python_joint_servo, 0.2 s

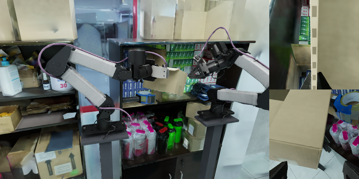R joints 10 13 39 -68 -43 -7, 80 -178 236, 42 77 -48, 71 -61 -36, 60. L joints -92 46 23 22 -40 88, 97 17 287, 61 -79 -2, -3 0 -100, 3. Camera -695 352 460, 91 -25 -33, -26 -97 1
right.servo_j([0.179, 0.222, 0.683, -1.180, -0.755, -0.116])
right.gripper.move(0.060)
left.servo_j([-1.609, 0.805, 0.393, 0.391, -0.698, 1.529])
left.gripper.move(0.003)

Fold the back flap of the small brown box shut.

right.servo_j([0.183, 0.221, 0.678, -1.199, -0.751, -0.122])
left.servo_j([-1.498, 0.600, 0.425, 0.091, -0.480, 1.538])
left.gripper.move(0.000)
